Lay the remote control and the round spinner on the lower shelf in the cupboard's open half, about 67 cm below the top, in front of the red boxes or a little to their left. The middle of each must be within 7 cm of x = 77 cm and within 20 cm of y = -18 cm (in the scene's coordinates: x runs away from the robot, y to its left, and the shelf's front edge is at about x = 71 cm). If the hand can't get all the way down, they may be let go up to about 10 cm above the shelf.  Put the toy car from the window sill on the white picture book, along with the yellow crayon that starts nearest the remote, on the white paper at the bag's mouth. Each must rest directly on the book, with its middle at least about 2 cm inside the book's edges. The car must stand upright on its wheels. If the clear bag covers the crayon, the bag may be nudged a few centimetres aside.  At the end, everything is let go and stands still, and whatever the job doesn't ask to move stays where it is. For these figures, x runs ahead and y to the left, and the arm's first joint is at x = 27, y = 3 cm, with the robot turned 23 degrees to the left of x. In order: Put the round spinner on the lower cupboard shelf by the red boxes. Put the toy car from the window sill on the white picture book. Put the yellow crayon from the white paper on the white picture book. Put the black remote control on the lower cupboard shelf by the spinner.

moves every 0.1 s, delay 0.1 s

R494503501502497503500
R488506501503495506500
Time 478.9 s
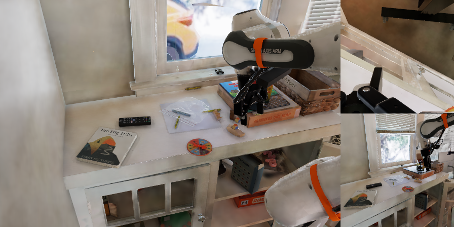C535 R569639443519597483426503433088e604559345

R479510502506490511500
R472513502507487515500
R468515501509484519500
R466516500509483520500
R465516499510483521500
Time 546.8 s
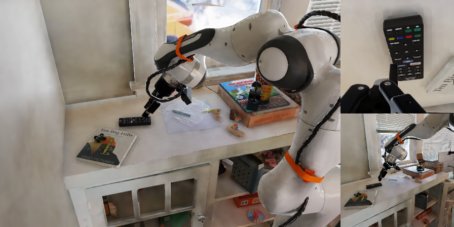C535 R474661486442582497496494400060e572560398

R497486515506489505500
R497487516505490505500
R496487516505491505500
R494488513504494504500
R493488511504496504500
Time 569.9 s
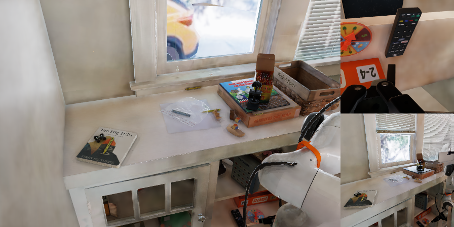C535 R616809466447574542417465457064e637645432

hold
hold
hold
hold
hold
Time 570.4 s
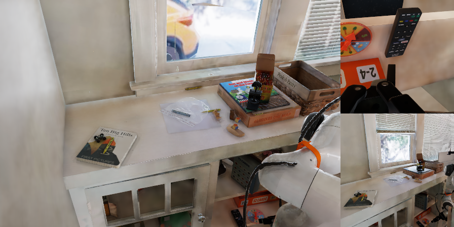C535 R616809466447574542417465457064e637645432

hold
hold
hold
hold
hold
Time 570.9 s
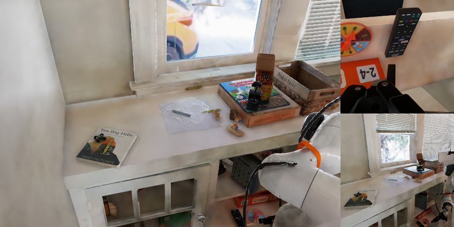C535 R616809466447574542417465457064e637645432

done
